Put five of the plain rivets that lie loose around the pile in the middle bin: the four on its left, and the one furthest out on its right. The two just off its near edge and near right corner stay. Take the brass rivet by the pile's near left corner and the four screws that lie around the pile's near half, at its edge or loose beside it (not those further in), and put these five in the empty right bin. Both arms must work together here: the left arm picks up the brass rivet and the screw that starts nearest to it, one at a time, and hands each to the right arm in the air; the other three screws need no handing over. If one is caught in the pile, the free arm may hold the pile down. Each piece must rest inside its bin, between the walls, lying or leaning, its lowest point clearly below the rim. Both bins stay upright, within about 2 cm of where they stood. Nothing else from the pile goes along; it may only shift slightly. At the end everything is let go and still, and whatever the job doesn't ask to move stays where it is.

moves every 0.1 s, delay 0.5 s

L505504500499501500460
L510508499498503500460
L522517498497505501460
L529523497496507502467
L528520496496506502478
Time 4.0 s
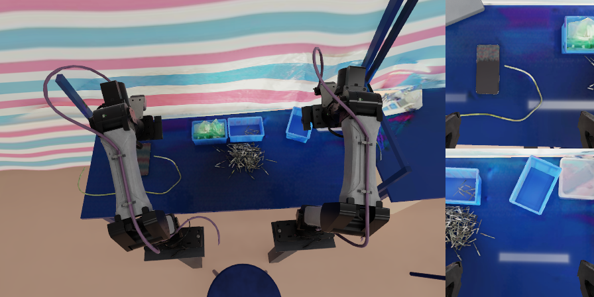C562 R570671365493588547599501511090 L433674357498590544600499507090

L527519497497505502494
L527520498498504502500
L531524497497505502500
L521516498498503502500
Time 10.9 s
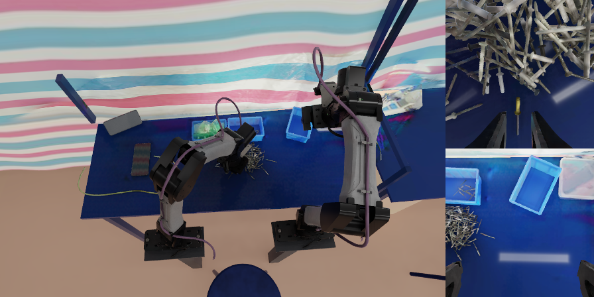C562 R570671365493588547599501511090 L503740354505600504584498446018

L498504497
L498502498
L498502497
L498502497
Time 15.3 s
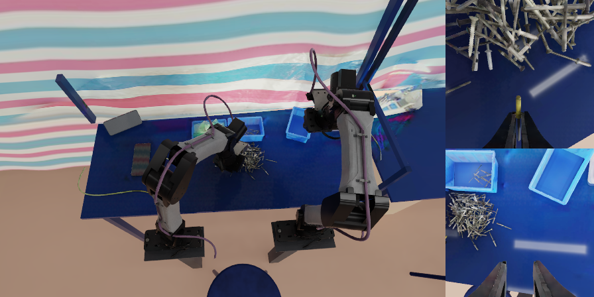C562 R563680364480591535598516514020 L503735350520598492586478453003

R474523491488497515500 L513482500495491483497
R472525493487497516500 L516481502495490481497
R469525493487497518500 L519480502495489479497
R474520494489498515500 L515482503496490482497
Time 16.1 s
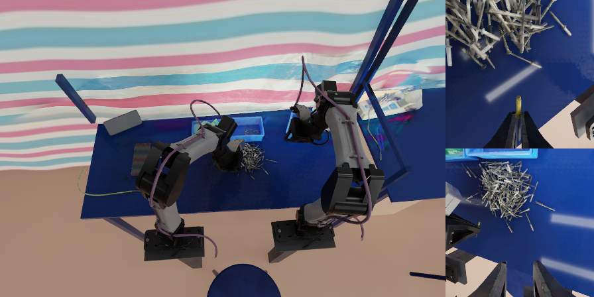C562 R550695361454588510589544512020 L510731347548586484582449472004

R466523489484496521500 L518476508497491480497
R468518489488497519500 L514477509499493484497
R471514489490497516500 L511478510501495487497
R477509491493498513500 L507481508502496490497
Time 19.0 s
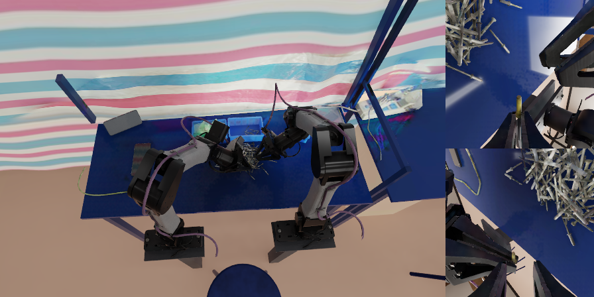C562 R526718356423560478562579498020 L519724347578561489561421494004

R496498491495500503500
R497497491495500503500
R497498491495500503500
R497498491495500503500
R497497491495500503500
R497497491495500503500
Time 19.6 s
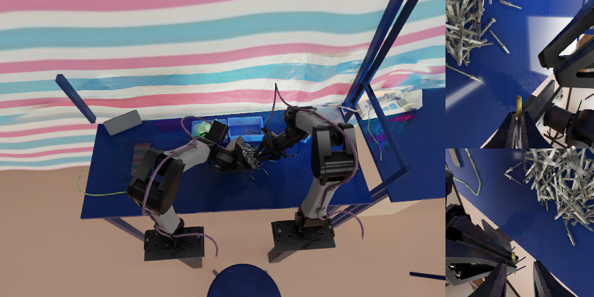C562 R526718356423560477562579498020 L519724347578561489561421494004

R497497491495500503500
R497498491495500503500
R497498491495500503500
R497498491495500502500
R497498492495500502500
R498498492495500502500
R494501490495500502500
R490503489495500502500
R487505489496500502500
R487505492497501502500
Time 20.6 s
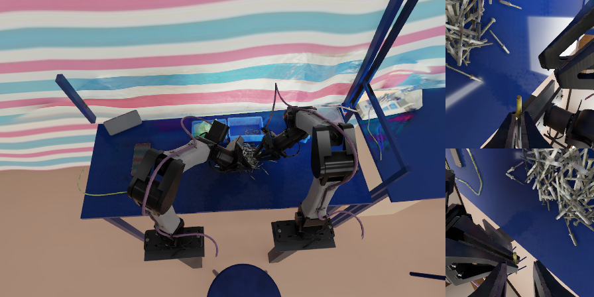C562 R526718356423559477561579498020 L519724347578561489561421494004

R490503495498501502500
R491502496
R491501496
R491501495
R491501495
R493499496
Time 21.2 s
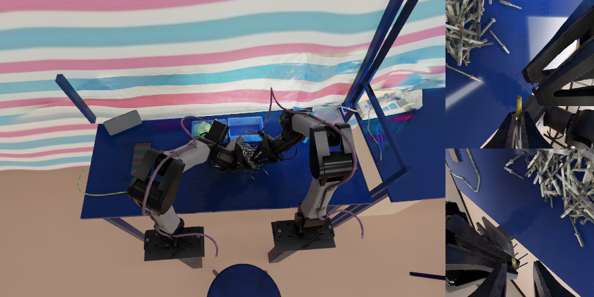C562 R523721354423559475561579496020 L519724347578561489561421494004

R495498496
R497496497498501501480
R497496496498501501480
R499497496499501500494
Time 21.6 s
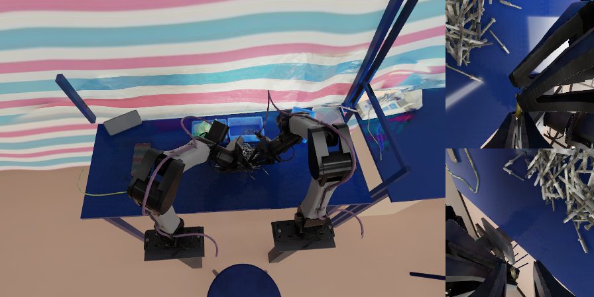C562 R521722353423558475561579496020 L519724347578561489561421494004

R500499496
R500499496
R500499496
R500499496
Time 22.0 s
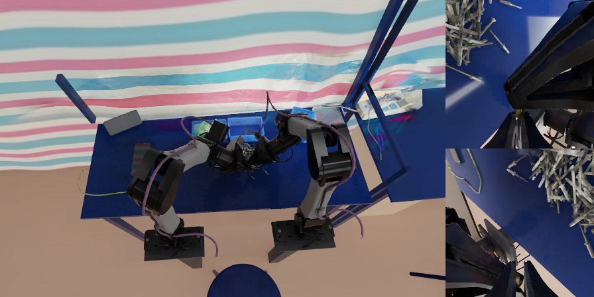C562 R520722353422557475560580495004 L519724347578561489561421494004

R500499496
R500499496
R500499497
R500500497
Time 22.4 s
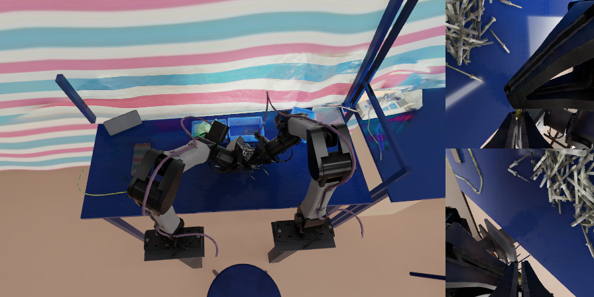C562 R519722353421557475559580496002 L519724347578561489561421494004

R500500497
R500500498
R500500498
R500500498
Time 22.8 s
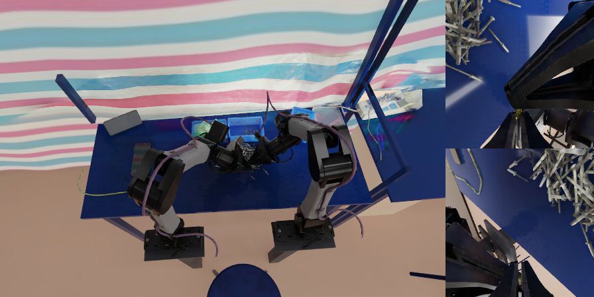C562 R520722353422557476560580496002 L519724346578561489561421494004

R500500498
R500500498
R500500498
R500500498
R500500498 L500500502
R500500498
R500500498
L500500502
R500499498
R500500498
hold
R500500498
R500500498
hold
hold
hold
L500500502501500501514
L500500502501500500510
L500499501500500500507
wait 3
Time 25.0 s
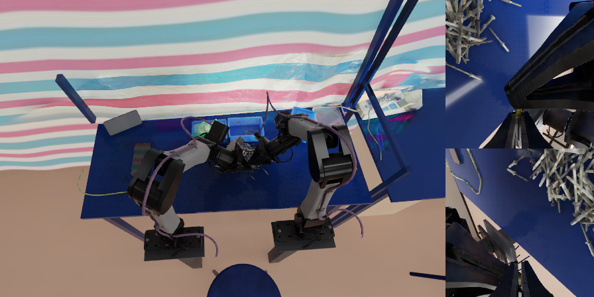C562 R520722353422558476560580495002 L519724346578561489561421495004

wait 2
R505496503 L496495500
R510492504 L491491501
R520488512503498499498 L484489503500499502500
R529487518506496497498 L478488505500497504500
R535493527512493493498 L479497502498493510500
R538500530516489489498 L483505497495490515500
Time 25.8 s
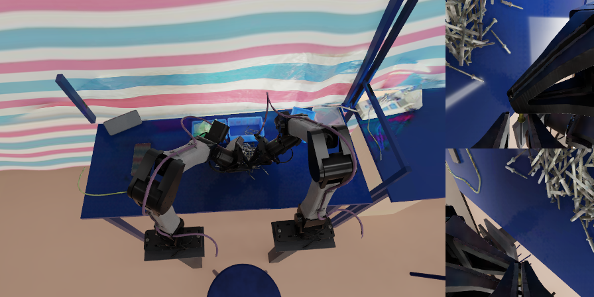C562 R520722352422558475561579494002 L519724347578562489562422495014

R529504522514489490498 L489508493494492513500
R530507524515488489498 L491512495493490515500
R533508527517488487498 L493514496493488517500
R529508526515491489498 L495513495494490514500
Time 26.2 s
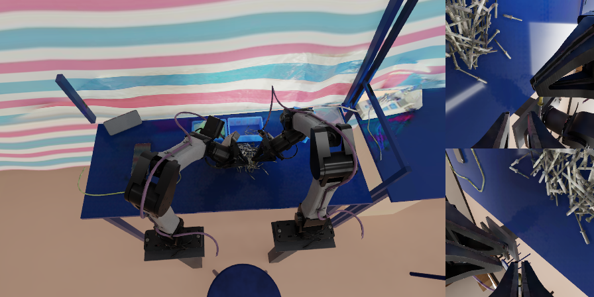C562 R524718355422558476561579496002 L515720351577563494563422495014

R532507530517490488498 L494514496494488515500
R535508532517489487498 L492517497493486517500
R531507530515491489498 L494514496494488514500
R534508532516490488498 L493516496494487516500
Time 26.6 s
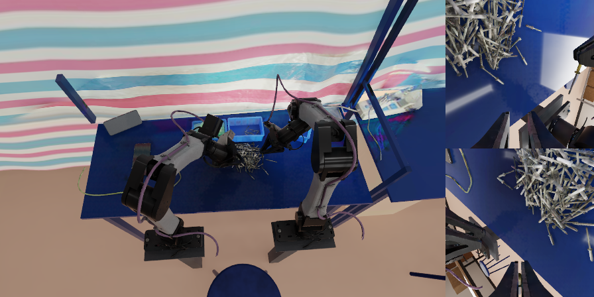C562 R532717362429567477566574512002 L511721352569572500572431503014

R536508533518489487498 L491521495493485518500
R531507530516491488498 L492520494493488516500
R534507533517490488498 L491522493492487517500
R536507537519489487498 L489524493492485519500
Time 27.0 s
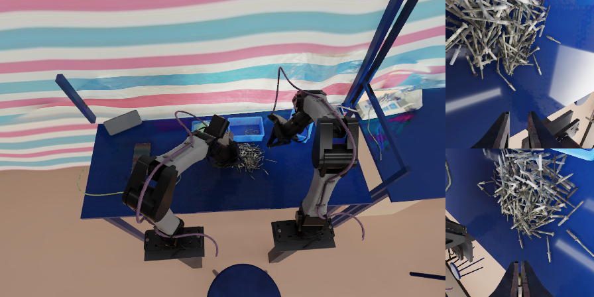C562 R540717370438576482571565528002 L510724353559581506580441513014

R532507536517491488498 L491522492492488516500
R535507538519491487498 L490522492492488516500
R538506541520490486498 L488522492493487517500
R534506538518492488498 L490519491493490515500
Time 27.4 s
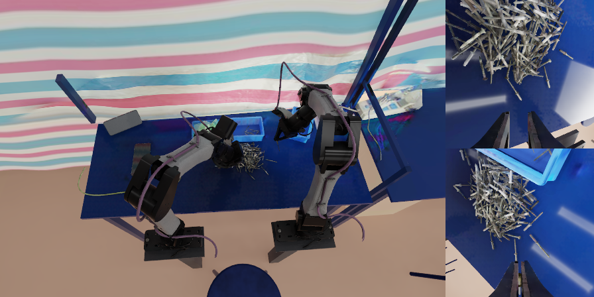C562 R547718376446583486573554542002 L510725354547588511584452524014

R537505541520491487498 L491521490494492512500
R539506543521490486498 L490523491494494510500
R534504539519491488498 L491522490494496509500
R537505543521491487498 L493523490494498507500
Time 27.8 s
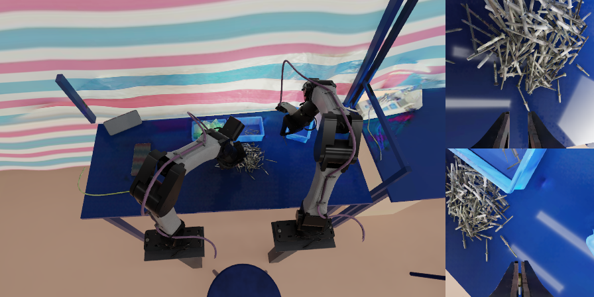C562 R554719383454589493572542555002 L509729355535593513586463535014

R538505545522490486498 L495524491495499506500
R538512547522490486498 L496521491496500505500
R537519548521491487498 L496518490496500505500
R528527540516494489498 L495515489496500504500
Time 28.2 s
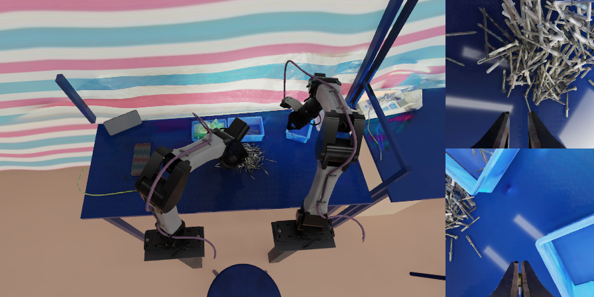C562 R562720390462593502569527567002 L508732355526595514585470542014

R519534532512497492498 L494515488495500504500
R513531524508499494498 L493515487495500505500
R511526520507500495498 L493515487495500505500
R511515520507501495514 L493516487495500505500
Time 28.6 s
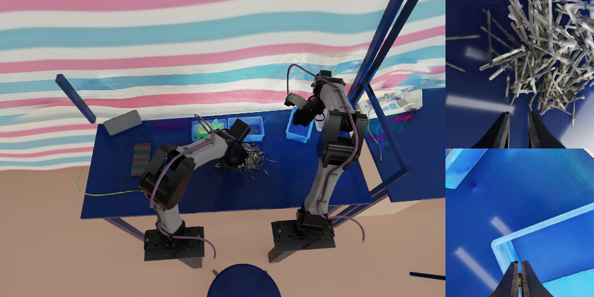C562 R569722398469594512564511576002 L508734356524596514585472544013

R511508518507501496512 L493515486495500505500
R511505516506501496509 L493515486494501505500
R511505514505501496500 L493516486494501505500
R510505513505501496500 L493515486494501505500
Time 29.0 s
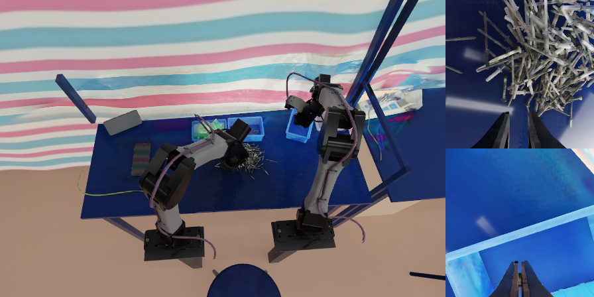C562 R572731402472595517561504579002 L508734356525596515585471544013

R510505513505501496500 L493515486494501505500
R510501512505501496500 L493516486494501505500
R511497511504501497500 L493515486494501505500
R512485510504502497500 L493516486494501505500
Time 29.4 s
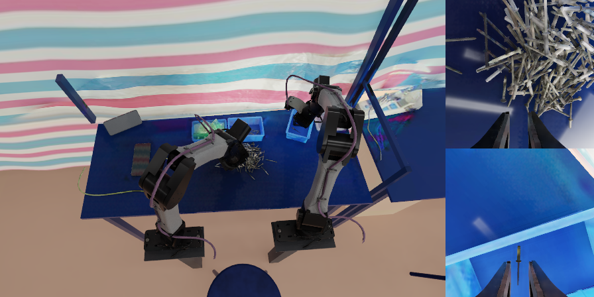C562 R572733404473594519561502579013 L508734356525596515585471544013

R512476509504501497500 L493515486494501505500
R512472511506501496500 L493515486494501505500
R513470512507501496500 L493516486494501505500
R513469510507502496500 L493516486494501505500
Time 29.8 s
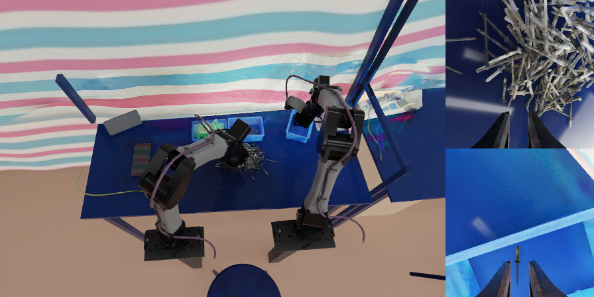C562 R572733404473594519561502580013 L508734356525596515585471544013

R514468511507502496500 L493516486494501505500
R514469512508502496500 L493515486494501505500
R514472512508502496500 L493515486494501505500
R514475512507502496500 L493514486495501504500
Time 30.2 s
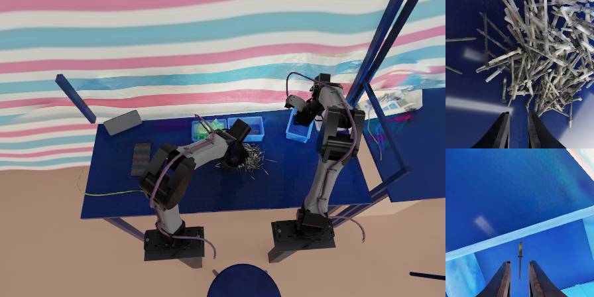C562 R572730403472595517560503580013 L508734356525596515585471544013

R513475512508502496500 L493512487495501504500
R513475512508502496500 L493512487495501504500
R513476512508502496500 L494511488496501504500
R514478513508502496500 L494511488496500504500
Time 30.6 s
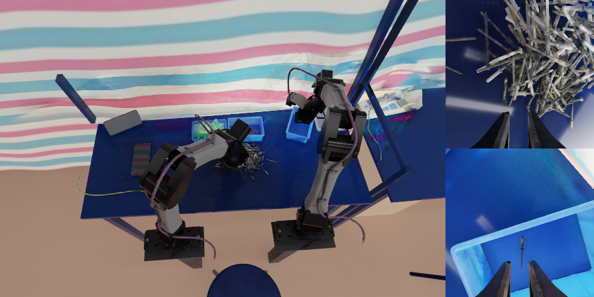C562 R572725403472595516560504580013 L508735356524596514585472544013

R514480514508501496500 L494511488496500504500
R513482514508501496500 L494511488496501504500
R513483514509501496500 L493511488496500504500
R512485514508502496500 L493511489496500504500
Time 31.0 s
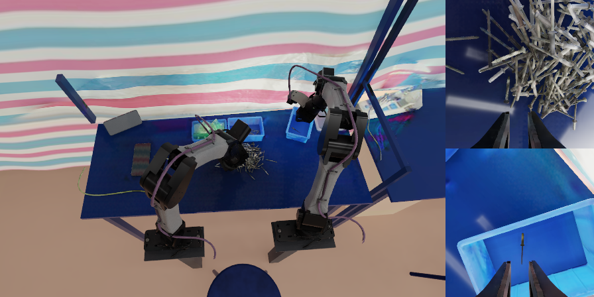C562 R572722402472595516560504580013 L508735356524596514585472544013

R512485514508502496500 L493511489496500504500
R512485513508502496500 L494510489496500504500
R512485514508502496500 L493510489496500504500
R512485514508502496500 L494510489496500504500
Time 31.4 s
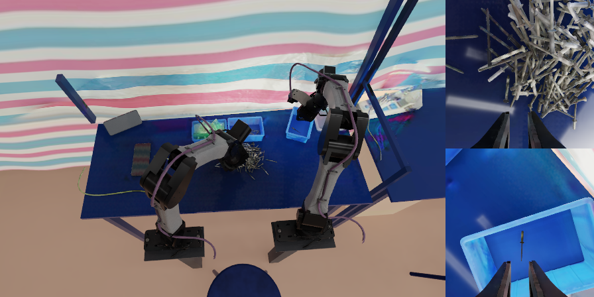C562 R573721402472595516560504580013 L508735356524596514585472544013

R512485514508502496500 L494510489496500504500
R512485514509502496500 L494510489496501504500
R512485514509502496500 L494510489496501504500
R511486513508502496500 L493510489496500504500
R510488513507502496500 L493510489496500504500
R510490512507502497500 L493510489496501504500
R510490513507502497500 L493511489496501504500
R509490512507501497500 L493510489496500504500
R509490512507501497500 L493510489496500504500
R509490512507501497500 L493510489496500504500
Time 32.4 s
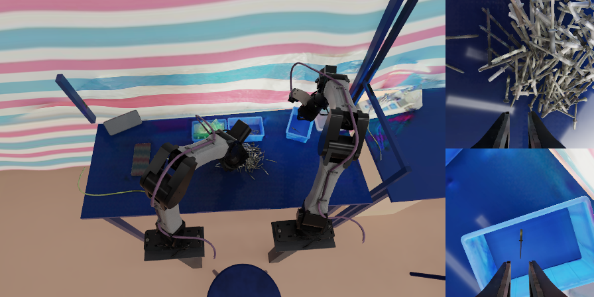C562 R573720402473595517560503580013 L508735356524596514585473544013

R509490513507501497500 L494510489496501504500
R509490512507501497500 L493510489496501504500
R508490511506501497500 L493510489496500504500
R507491510505501497500 L493510489496500504500
R507491509505501497500 L493511489496500504500
R506492509505501498500 L493510489496500504500
R506493508505501498500 L494510489496501504500
R506493508505501498500 L493510489496501504500
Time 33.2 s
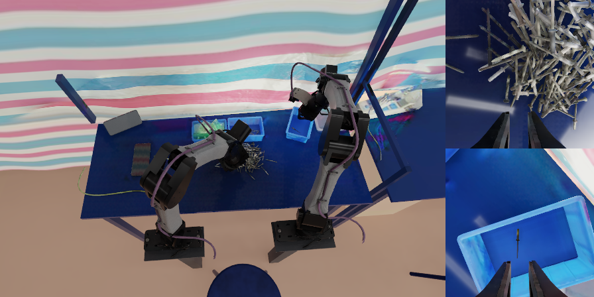C562 R574719403473595518561502580013 L508735356524596514585473544013

R506493508504501498500 L495513488494501505500
R505493507504501498500 L497515487493501506500
R505493507504501498500 L499516487492501506500
R505494507504501498500 L500514490494500505500
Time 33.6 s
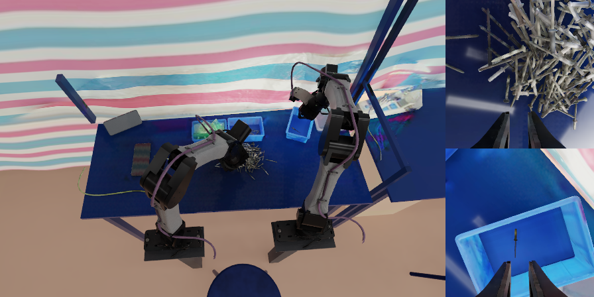C562 R574719403474595519561501579013 L508735356524596514585473544013

R505494507504501498500 L500513492496500503500
R505494507504501498500 L498511492496500503500
R505494507504501498500 L498513493496500503500
R505494507504501498500 L498515493496500503500
R505494507504501498500 L499513493497500503500
R504494505503501499500 L499510493497500502500
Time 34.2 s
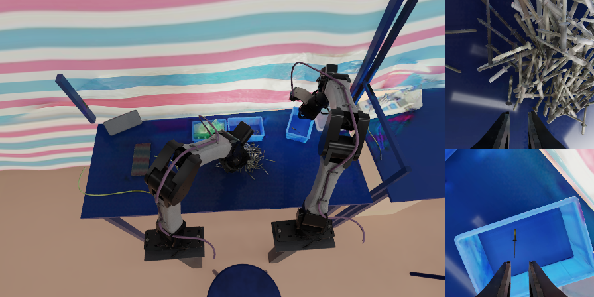C562 R574719403474595519561501579013 L509738355521597510586476544013

R503496504 L498508493498500502500
R502498503 L497508493497500502500
R501498502 L497508492497500502500
R501499502 L496508491497500503500
